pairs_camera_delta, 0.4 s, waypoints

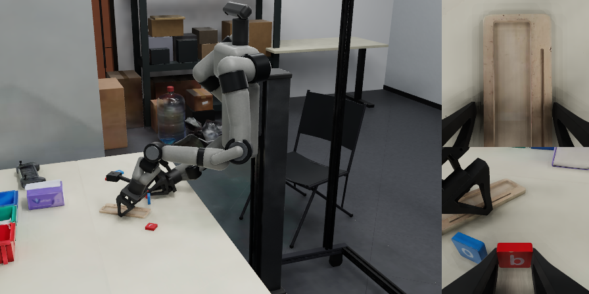R -273 166 1891, -80 46 -38, -54 -29 79, 31. L -335 219 1780, -44 79 42, 28 -32 90, 73. Base. Camera 830, 0 -94 -34

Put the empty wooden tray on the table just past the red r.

R: position x=+0 y=+2 z=+1 rotation rx=+0.6 ry=-0.2 rz=-0.5 grip=+15 | L: position x=-2 y=-1 z=+2 rotation rx=-0.2 ry=-0.1 rz=-0.1 grip=-53 | base forward=+0 left=+0 turn_left=+0.1
